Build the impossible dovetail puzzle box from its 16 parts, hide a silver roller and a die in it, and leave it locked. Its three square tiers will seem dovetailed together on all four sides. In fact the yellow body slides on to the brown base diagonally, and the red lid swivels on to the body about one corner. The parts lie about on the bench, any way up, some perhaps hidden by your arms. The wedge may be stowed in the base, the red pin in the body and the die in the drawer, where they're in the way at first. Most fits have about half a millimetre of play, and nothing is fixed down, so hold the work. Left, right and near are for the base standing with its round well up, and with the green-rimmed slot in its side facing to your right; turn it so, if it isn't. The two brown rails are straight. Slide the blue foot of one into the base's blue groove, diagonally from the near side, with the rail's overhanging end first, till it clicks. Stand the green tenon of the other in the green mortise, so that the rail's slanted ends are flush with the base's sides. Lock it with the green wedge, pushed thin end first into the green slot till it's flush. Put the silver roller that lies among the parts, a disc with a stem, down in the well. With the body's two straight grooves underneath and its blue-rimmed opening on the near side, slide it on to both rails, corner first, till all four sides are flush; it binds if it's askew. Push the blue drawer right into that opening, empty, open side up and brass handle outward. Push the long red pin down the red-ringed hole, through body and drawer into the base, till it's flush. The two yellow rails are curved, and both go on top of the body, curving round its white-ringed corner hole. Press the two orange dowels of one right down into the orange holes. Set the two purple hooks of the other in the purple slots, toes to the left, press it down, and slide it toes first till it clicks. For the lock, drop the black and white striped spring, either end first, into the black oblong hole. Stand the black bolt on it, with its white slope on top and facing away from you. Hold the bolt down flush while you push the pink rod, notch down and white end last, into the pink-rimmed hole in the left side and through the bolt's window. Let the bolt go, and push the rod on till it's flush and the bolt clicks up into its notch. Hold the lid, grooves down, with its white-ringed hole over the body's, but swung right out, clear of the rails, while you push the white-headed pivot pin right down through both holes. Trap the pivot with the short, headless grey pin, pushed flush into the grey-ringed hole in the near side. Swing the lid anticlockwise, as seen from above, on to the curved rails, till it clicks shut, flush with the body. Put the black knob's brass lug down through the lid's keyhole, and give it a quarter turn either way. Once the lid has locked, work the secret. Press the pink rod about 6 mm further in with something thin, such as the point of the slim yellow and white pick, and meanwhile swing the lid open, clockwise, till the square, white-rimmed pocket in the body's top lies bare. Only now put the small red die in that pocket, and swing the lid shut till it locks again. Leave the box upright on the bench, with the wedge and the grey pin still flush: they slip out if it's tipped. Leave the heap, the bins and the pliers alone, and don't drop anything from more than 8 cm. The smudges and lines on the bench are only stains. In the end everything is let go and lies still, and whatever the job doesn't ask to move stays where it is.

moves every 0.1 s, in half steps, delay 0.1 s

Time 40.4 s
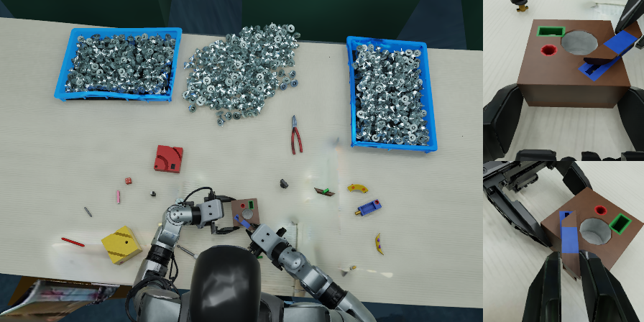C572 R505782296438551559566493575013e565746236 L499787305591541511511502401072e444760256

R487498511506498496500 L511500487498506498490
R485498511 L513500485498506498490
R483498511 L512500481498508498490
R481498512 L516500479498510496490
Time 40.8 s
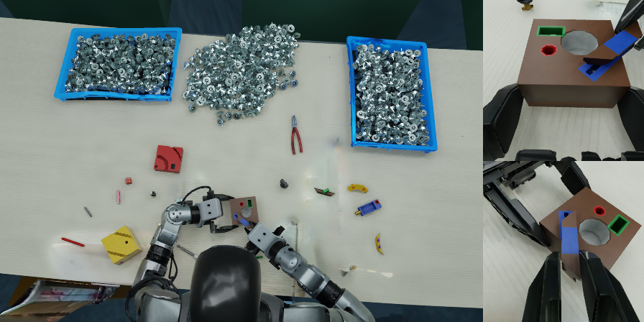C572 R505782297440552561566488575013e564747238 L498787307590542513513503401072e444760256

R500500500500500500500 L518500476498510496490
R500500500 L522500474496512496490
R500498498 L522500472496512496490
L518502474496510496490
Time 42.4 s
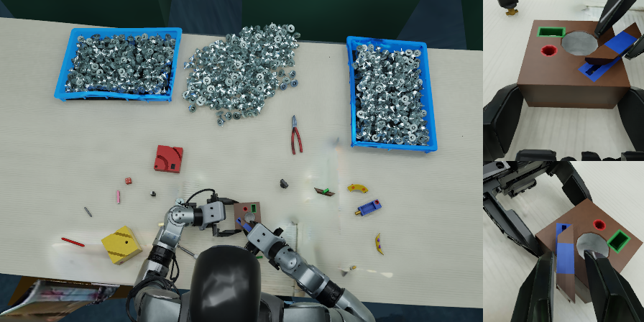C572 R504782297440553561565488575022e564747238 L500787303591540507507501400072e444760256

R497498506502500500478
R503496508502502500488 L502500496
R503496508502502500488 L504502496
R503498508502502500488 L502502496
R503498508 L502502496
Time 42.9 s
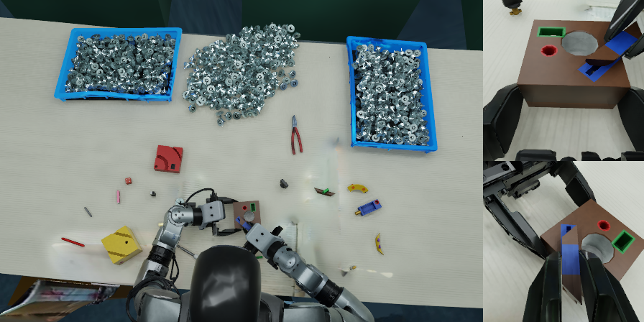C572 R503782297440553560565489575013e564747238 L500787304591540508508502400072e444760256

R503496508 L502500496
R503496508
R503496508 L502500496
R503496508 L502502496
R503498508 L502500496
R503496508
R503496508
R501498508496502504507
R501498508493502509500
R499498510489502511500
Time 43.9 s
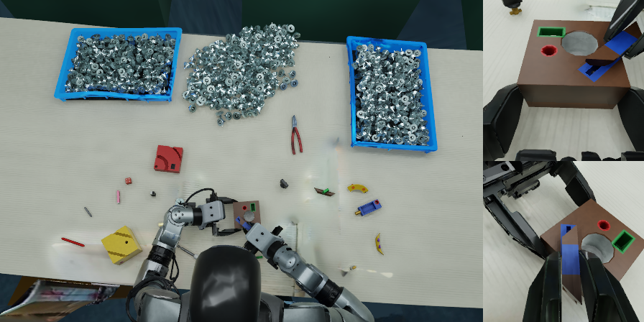C572 R503782297439553559565490575013e564747239 L500787304591540508509501400072e444760256

R499498510487502513500
R499498508485500513500
R503498508487502513500
R499498510491500509500
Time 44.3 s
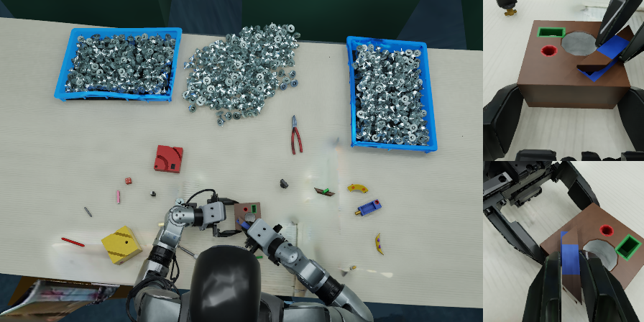C572 R503782297435553555565501576013e564747240 L500787303591540507507501400072e444760256

R495496514496498504500
R495498512
R499498508
R501498506 L504500496
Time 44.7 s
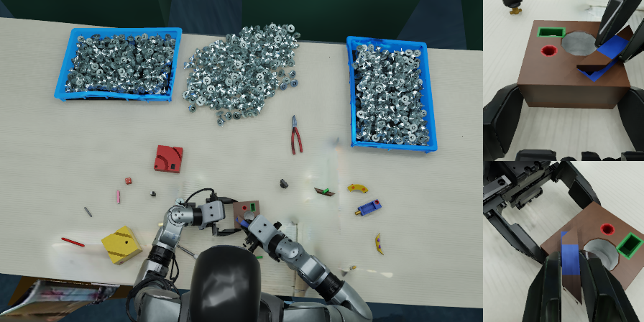C572 R502782298433553552564505577013e563747241 L500787304591540508509501400072e444760256

R501498506 L504500496
R501498506 L504500496
R501498506 L502500496
R501498506 L502500496
R501498506 L504500496
R497496508 L504500496
R495494510 L504500496
R493496513 L504500496
R491496513 L504500496
R489496515 L503500494
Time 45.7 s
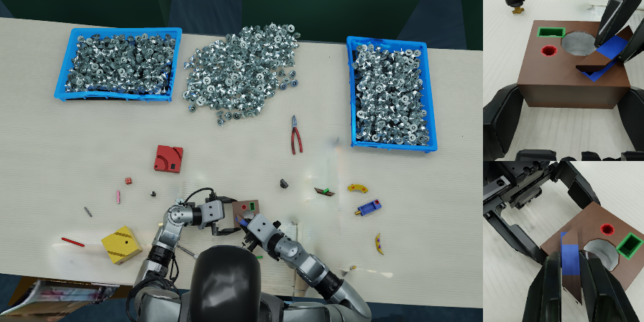C572 R501782299433554552564505577013e563748242 L499787304591540509510501400072e444760256

R489496515 L503500494
R489496515 L503500494
R489496515 L505500494
R493496511 L505500494
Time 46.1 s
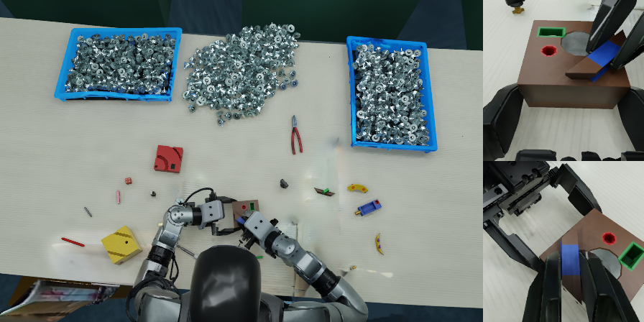C572 R500782300433553552564505577013e562749244 L499787304591540509509501400072e444760256

R497496508 L505500494
R499496506 L503500494
R499496506 L504500496
R499496506 L504500496
R501496506 L504500496
R501496506 L504500496
R499496506 L504500496
R500494504502502502490 L504500496
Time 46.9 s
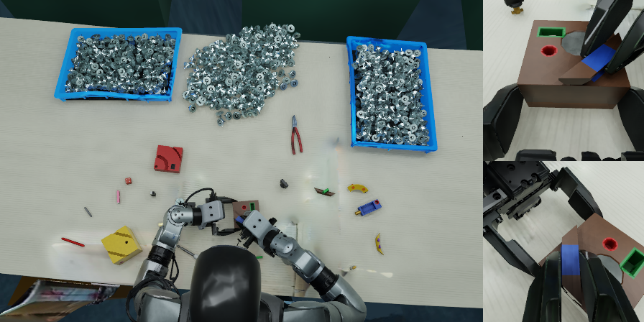C572 R499782301433553552564505577013e561749245 L500787304591540509509501400072e444760256

R502492502 L504500496
R502492502502502502514 L504500496
R502492504502500502510 L504500496
R502494504502500502507
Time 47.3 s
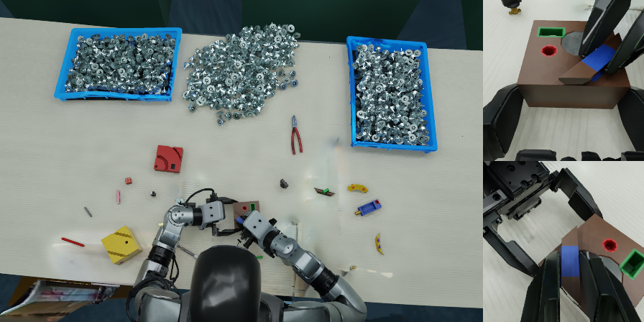C572 R499781301434553552564505576018e561749244 L501787303592540506507501400072e444760256

R502496502 L495500510502494502490
R502496504 L493500513502494502490
R504498502 L493500513502494502490
R520488494 L493500513502494502490
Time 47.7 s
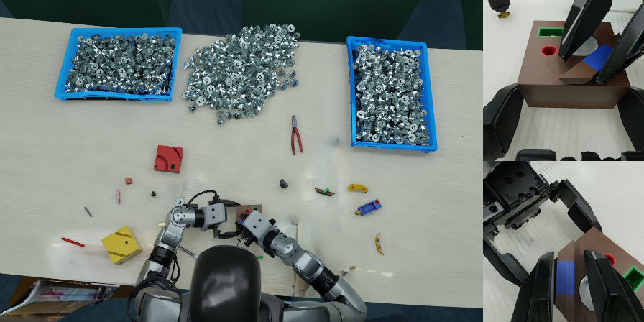C572 R499781301433552553564505576022e562749244 L501787302592539504505500400072e445761255

R535478485 L493500513502494502490
R558474495497504492500 L493500513502494502490
R573476512493506485500 L493500513502494502490
R555484515493504487500 L493500513502494502490
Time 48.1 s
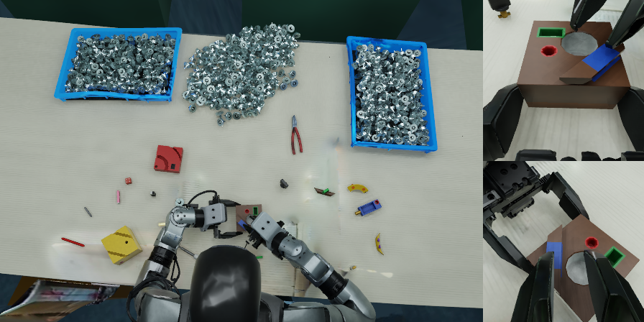C572 R506779300436555553566504575022e565745242 L501787302592539505505500400072e445761255

R558492521491506487515 L493500511
R564498527489508487515 L495500508
R579500533489512483509 L496500504
R583502533487514485500 L496500504
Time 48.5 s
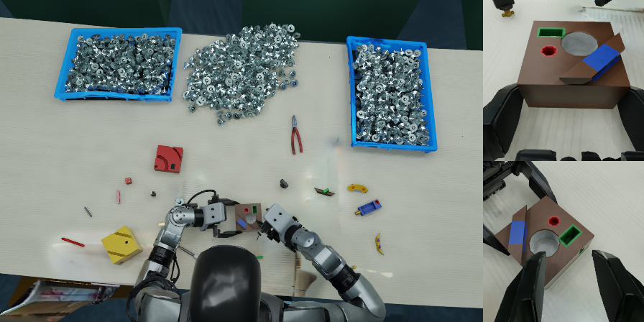C572 R516777303442564551568502573036e569740245 L501787302592540506506501400072e445760255

R585502533487514485500 L496500504
R585502535487514485500 L496500504
R585500533487516487500 L498500502
R587500533487518487500 L498500502
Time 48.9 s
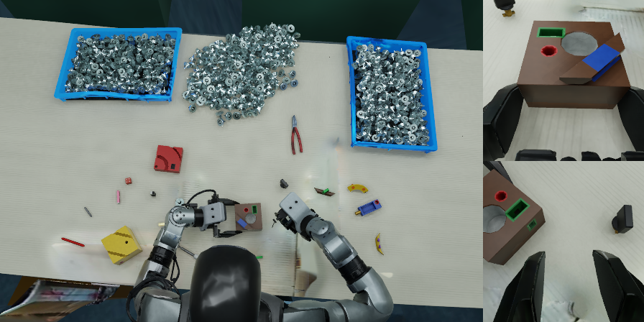C572 R529778308452572550573501569036e572735248 L501787302592540506506501400072e445760255

R587498531489518487500
R589498531487518489500 L498500502
R591500527487518489500
R588502525487518489500
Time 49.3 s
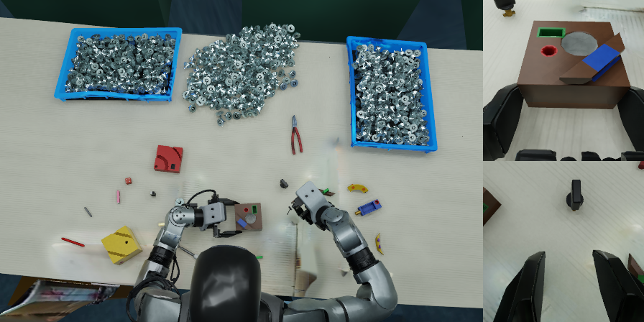C572 R542779313460579547578502562036e573731251 L501787303592540506507501400072e445760255

R566500519491514491500
R557502515493514493500
R553502512496514494500
R553500514496512494500
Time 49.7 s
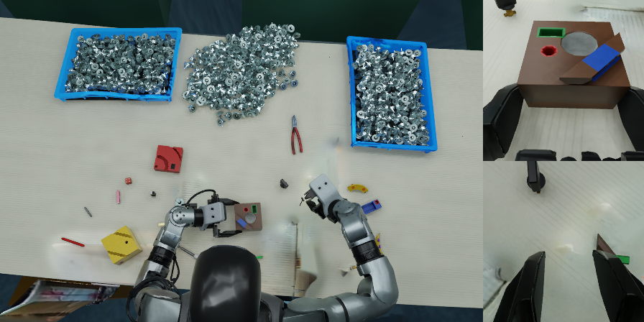C572 R551780315466583544582503556036e573729253 L501787303591540507507501400072e445760255

R545496514498510494500
R541494515499508494500
R535496511500508496500
R531494511500508496500
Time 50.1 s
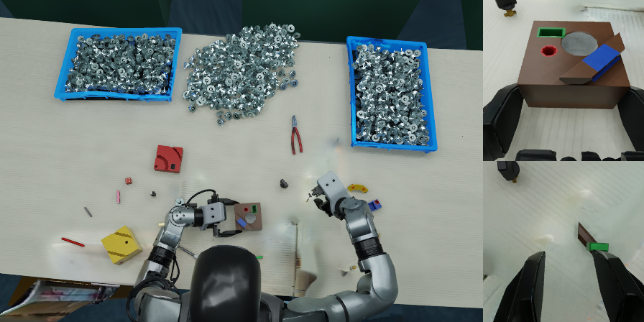C572 R556781316470585543585504553036e572728255 L501787303591540507507501400072e444760255

R529492512500508496500
R527494512500506496500
R527496510500506496500
R523494508
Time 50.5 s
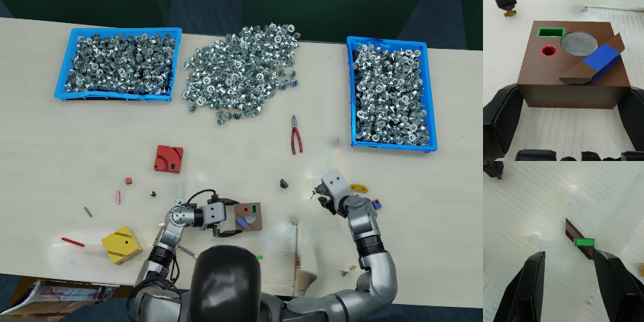C572 R559782317472586542586503550036e572728256 L501787303591540507507501400072e444760255

R517492507
R513490507
R513490509
R513490507
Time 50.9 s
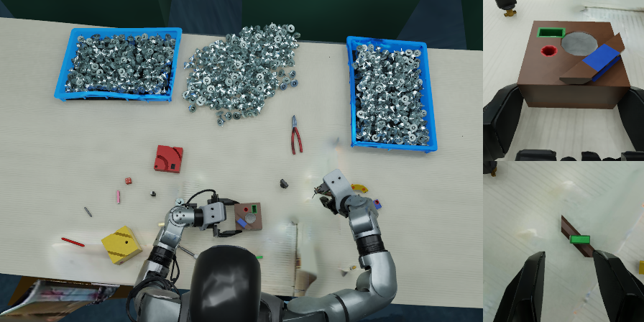C572 R560782317472586542587503550036e572728256 L501787303591540507507501400072e444760255

R513490507
R511490507
R511490507
R511490507
R511490507
R511490507
R509490507
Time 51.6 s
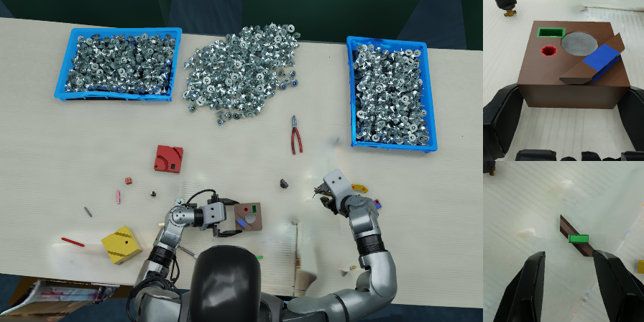C572 R561782317473587542587503550036e572728256 L501787303591540507507501400072e444760255

R506492505
R504494504
R504496504
R504496504
R504496502
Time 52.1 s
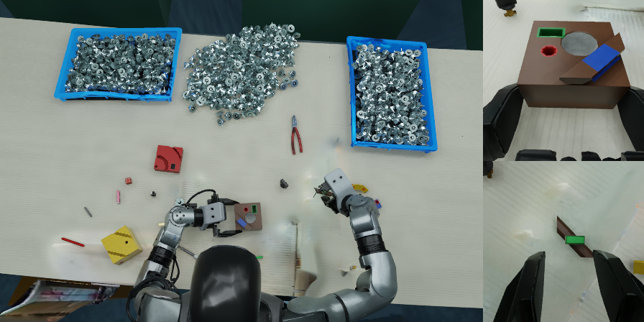C572 R561781318473586543587502549036e572728256 L501787303591540507507501400072e444760255

R504496502
R502496502
R502498502
R504498502
R504496502
R502496502
R502498500
R504498502
R502498502
R505512508500502498500
R503522512
R503528512500502496500
